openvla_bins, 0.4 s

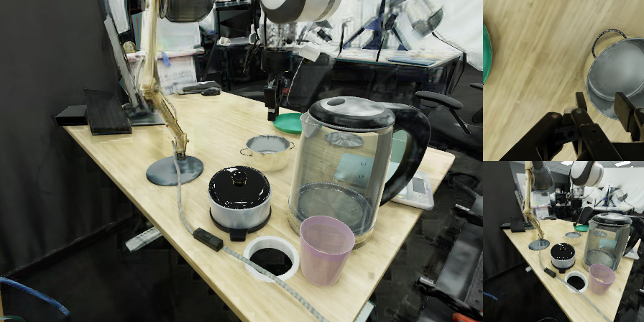R 88 -127 685, 1 87 49, -31 47 -83, 36. Camera 349, -2 -87 -49

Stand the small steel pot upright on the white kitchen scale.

128 155 146 128 128 128 104
